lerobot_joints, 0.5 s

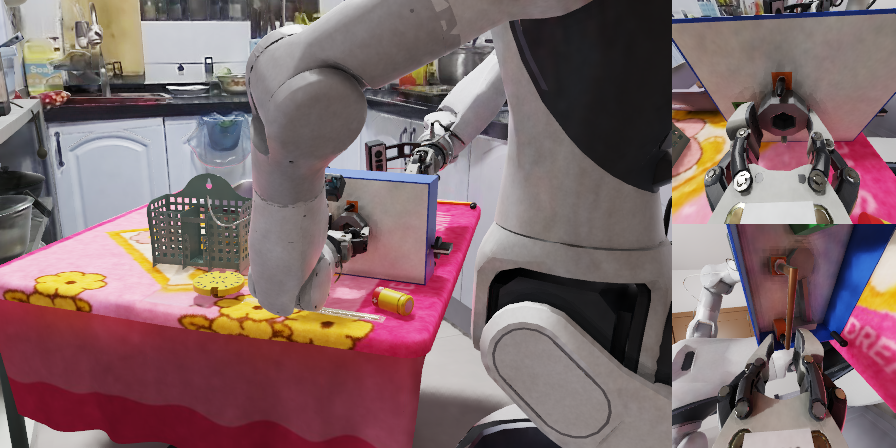R joints 3 -39 -55 -87 74 -42 51, 328 -120 142, -14 96 -26, 7 -25 -97, 26. L joints 36 -61 30 -66 39 -13 59, 374 15 90, 20 -98 2, -98 -20 0, 61. Camera -159 890 395, 52 -81 -28, -84 -54 0
{"right_j1.pos": 2.9, "right_j2.pos": -38.6, "right_j3.pos": -55.1, "right_j4.pos": -87.5, "right_j5.pos": 74.1, "right_j6.pos": -42.1, "right_j7.pos": 50.6, "right_grip.pos": 21, "left_j1.pos": 35.8, "left_j2.pos": -61.2, "left_j3.pos": 30.1, "left_j4.pos": -65.7, "left_j5.pos": 38.6, "left_j6.pos": -12.6, "left_j7.pos": 59.4, "left_grip.pos": 49}

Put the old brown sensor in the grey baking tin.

{"right_j1.pos": -3.7, "right_j2.pos": -39.4, "right_j3.pos": -49.6, "right_j4.pos": -86.3, "right_j5.pos": 72.9, "right_j6.pos": -41.1, "right_j7.pos": 49.1, "right_grip.pos": 22, "left_j1.pos": 35.8, "left_j2.pos": -61.2, "left_j3.pos": 30.1, "left_j4.pos": -65.7, "left_j5.pos": 38.6, "left_j6.pos": -12.6, "left_j7.pos": 59.4, "left_grip.pos": 16}
